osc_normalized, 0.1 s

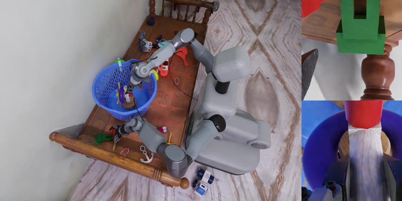R 632 61 182, 46 15 -87, -28 96 1, 27. L 635 400 94, 72 28 -64, -42 90 -8, 81. Camera 241 638 1180, 16 -49 -86, -95 -31 0

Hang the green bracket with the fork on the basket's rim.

[-0.004, 0.002, -0.004, 0.000, 0.000, 0.000, 0.99, 0.000, 0.000, 0.000, 0.000, 0.000, 0.000, -0.61]
